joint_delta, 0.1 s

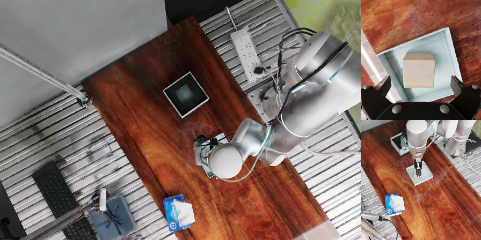R joints 4 -13 20 144 -10 64 53, 377 68 70, -2 0 -100, -35 -94 1, 96. Camera 488 -27 1503, -4 -8 -100, -88 47 0

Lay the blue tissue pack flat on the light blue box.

R494524512492517478489501
